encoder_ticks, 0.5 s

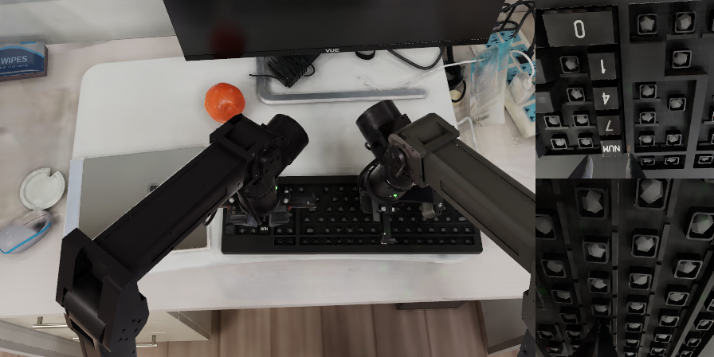R joints 28 106 82 -57 -11 120, 317 -91 25, 0 24 -97, -100 2 0, 0. L joints -37 111 95 -76 0 -36, 284 80 48, -8 1 -100, -3 -100 -1, 24. Camera 5 7 867, 40 7 -91, 0 -100 -8
2363,3257,2985,1398,1921,3412,0,1624,3308,3130,1188,2047,1635,24

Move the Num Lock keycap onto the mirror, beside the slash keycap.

2365,3270,2979,1409,1912,3408,0,1621,3309,3084,1236,2045,1632,23
